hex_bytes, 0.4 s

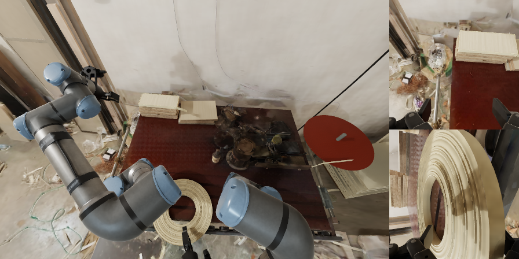R -40 1020 52, -17 53 83, 18 85 -50, 87. L -423 622 594, 5 89 46, 100 -3 -4, 88. Camera 1031, 0 83 56, 100 0 0

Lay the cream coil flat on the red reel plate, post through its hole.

7FD7DC6F088581982C9E6800800800800800800000
